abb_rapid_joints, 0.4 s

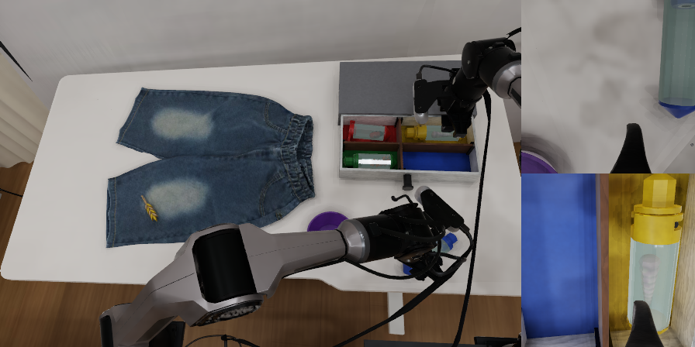R joints 4 131 -100 -1 56 -82, 478 -271 93, 11 -1 -99, 99 -5 11, 41. L joints -70 132 -100 5 49 -22, 184 -163 103, 11 -20 -97, -77 -63 4, 55. Camera 1 1 856, 41 15 -90, 5 -99 -14
T_ROB_R: MoveAbsJ [3.9,131.1,-100.4,-0.6,56.3,-81.7], vmax, fine, tool0;
T_ROB_R: g_MoveTo 41.4;
T_ROB_L: MoveAbsJ [-70.2,132.0,-99.8,5.3,49.3,-22.3], vmax, fine, tool0;
T_ROB_L: g_MoveTo 55.3;

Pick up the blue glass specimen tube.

T_ROB_R: g_MoveTo 40.5;
T_ROB_L: MoveAbsJ [-72.5,134.1,-101.6,7.9,48.1,-23.4], vmax, fine, tool0;
T_ROB_L: g_MoveTo 56.2;
